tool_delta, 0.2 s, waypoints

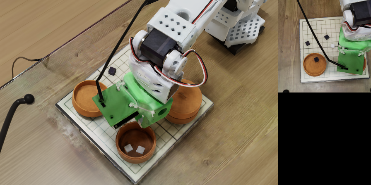R 1 501 218, -10 99 -12, 53 -5 -85, 9. Camera 567, 0 89 45, 100 0 0

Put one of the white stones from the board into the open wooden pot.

R490514503498497497491
